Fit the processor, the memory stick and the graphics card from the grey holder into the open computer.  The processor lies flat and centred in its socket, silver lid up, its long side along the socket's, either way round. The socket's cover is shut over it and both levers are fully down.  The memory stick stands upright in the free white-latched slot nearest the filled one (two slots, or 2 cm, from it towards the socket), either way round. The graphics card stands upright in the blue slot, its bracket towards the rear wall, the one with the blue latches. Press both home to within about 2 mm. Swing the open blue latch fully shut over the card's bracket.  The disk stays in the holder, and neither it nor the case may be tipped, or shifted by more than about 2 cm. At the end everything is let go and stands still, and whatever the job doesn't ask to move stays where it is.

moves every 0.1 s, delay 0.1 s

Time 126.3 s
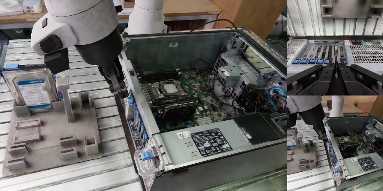C545 R501577328533594511471499596001e515454418

hold
hold
hold
hold
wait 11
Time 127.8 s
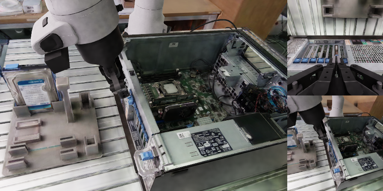C545 R501577328533594510471500596001e515454418

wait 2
R502506502
R503510502
R503514502
R503516500
R503517499
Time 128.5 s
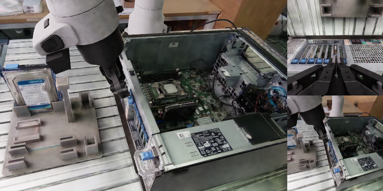C545 R502578329533594510472499596001e515454418

R503518497
R502515496
R502515496
R503516495
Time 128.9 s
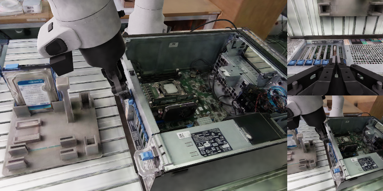C545 R502580330533594510473500596001e515454418

R505515496
R506514496
R507513497
R507512497
